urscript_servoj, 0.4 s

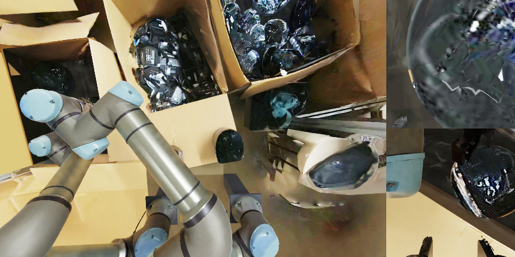R joints 129 -40 52 -104 -79 96, 508 439 427, -12 16 -98, 83 56 -1, 45. L joints 124 -42 108 -164 -98 219, 449 639 185, 19 -5 -98, -9 -100 3, 88. Camera 530 49 1089, -13 -1 -99, -3 -100 1
servoj([2.2594, -0.6895, 0.9158, -1.8122, -1.3802, 1.6787]) # right
rq_move(123) # right
servoj([2.1632, -0.7270, 1.8812, -2.8613, -1.7121, 3.8219]) # left
rq_move(0) # left

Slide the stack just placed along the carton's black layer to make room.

servoj([2.2439, -0.7294, 0.9764, -1.8336, -1.3793, 1.6628]) # right
servoj([2.1516, -0.7174, 1.8560, -2.8493, -1.7070, 3.7951]) # left
